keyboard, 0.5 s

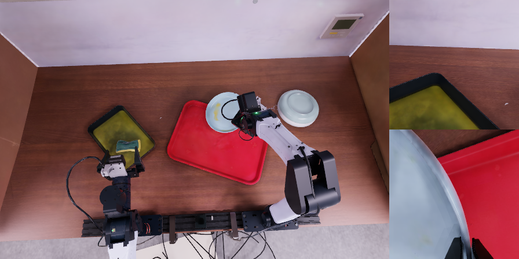R 198 823 356, 3 93 37, 81 19 -55, 4. L -254 725 206, -14 10 99, 99 1 14, 96. Camera 908, 0 93 37, 100 0 0

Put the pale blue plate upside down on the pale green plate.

R> a5 r49 w33 k4 q16 l19 x4
